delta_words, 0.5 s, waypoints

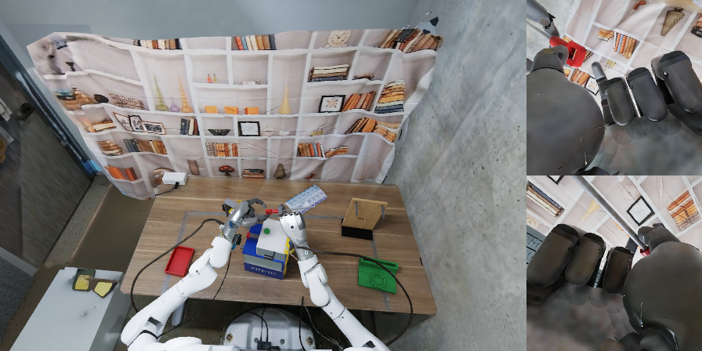R 69 964 626, -5 35 93, 7 93 -35, 2, tips -46 -151 231, -46 -160 230, -21 -135 138, -1 -137 134, 13 -143 127. L -3 961 614, 87 44 23, -28 4 96, 35, tips -65 143 219, -65 187 218, -33 154 123, -15 157 118, 1 164 112. Camera 1343, -1 77 64, 100 1 0

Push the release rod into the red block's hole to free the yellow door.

R right 0 tipaway 0 close 2i500500500 L right 42 up 1 away 1 tipaway 1 close 35t505510496i505490497
